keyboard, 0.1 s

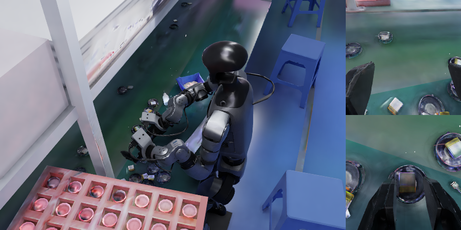R -108 1013 900, -64 77 1, 2 0 100, 28. L -159 916 770, -76 32 57, 58 -8 81, 80. Camera 1047, 0 70 71, 100 0 0

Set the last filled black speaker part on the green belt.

R> f1 z40
